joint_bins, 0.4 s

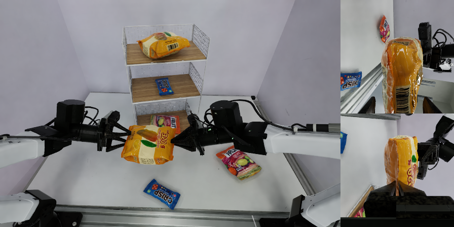R joints 54 82 54 4 -27 78, 191 -6 229, 10 92 -38, 6 37 93, 5. L joints -23 62 34 0 59 -62, 206 158 223, 10 -96 -26, -3 -26 96, 54. Camera -165 7 668, 75 1 -66, 2 -100 1

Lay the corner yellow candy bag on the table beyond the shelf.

129 128 128 128 129 129 0 150 121 138 81 144 159 146
